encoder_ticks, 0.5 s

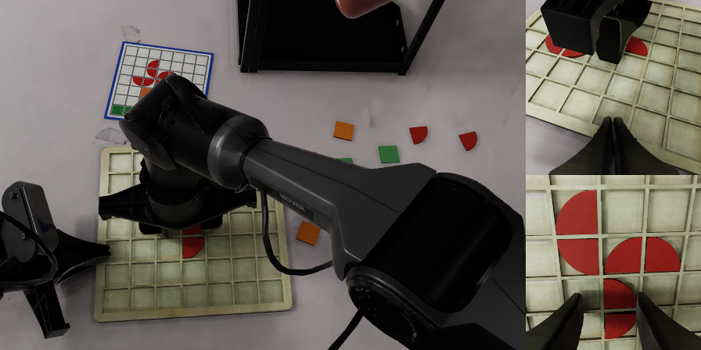R joints 50 127 -93 -3 61 48, 286 14 20, 3 -7 -100, 6 -100 7, 38. L joints -5 119 -22 64 -59 -7, 251 111 15, 30 -78 -55, -93 -37 2, 0. Camera 5 -1 702, 45 -10 -89, -3 -99 10
2612,3493,987,2010,2747,2591,38,1987,3405,1797,2778,1380,1973,0

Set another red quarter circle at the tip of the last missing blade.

2581,3452,1020,1997,2754,2462,38,1986,3419,1804,2773,1444,1971,0
